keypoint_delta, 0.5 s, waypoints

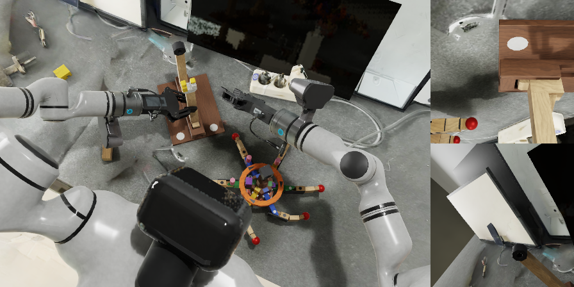R 36 772 434, -65 38 66, 68 67 29, 42. L -64 897 472, 85 48 24, -28 1 96, 20. Camera 1013, 0 93 38, 100 0 0

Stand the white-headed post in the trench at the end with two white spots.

R500500500497497499503503501 L502508501504504481493505520
